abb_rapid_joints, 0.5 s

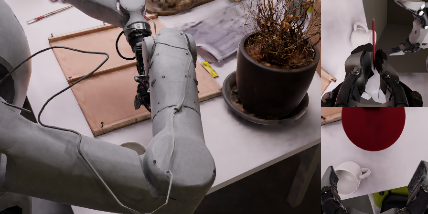R joints -10 -61 7 -96 -17 -9 67, 416 11 169, 11 41 -91, 97 -25 1, 119. L joints 17 -52 1 -59 -59 -20 -71, 435 101 171, -18 -91 -38, -7 -38 92, 3. Camera 79 -659 842, 33 66 -67, 89 -45 0
T_ROB_R: MoveAbsJ [-9.8,-60.7,6.9,-96.2,-17.0,-8.8,67.1], vmax, fine, tool0;
T_ROB_R: g_MoveTo 119.1;
T_ROB_L: MoveAbsJ [16.9,-51.8,0.7,-59.2,-59.4,-20.2,-70.6], vmax, fine, tool0;
T_ROB_L: g_MoveTo 2.7;

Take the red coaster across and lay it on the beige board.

T_ROB_R: MoveAbsJ [-12.8,-52.9,7.3,-108.6,-19.1,1.6,64.9], vmax, fine, tool0;
T_ROB_R: g_MoveTo 120.2;
T_ROB_L: MoveAbsJ [18.0,-42.6,1.3,-63.9,-57.6,-19.9,-66.5], vmax, fine, tool0;
T_ROB_L: g_MoveTo 0.0;
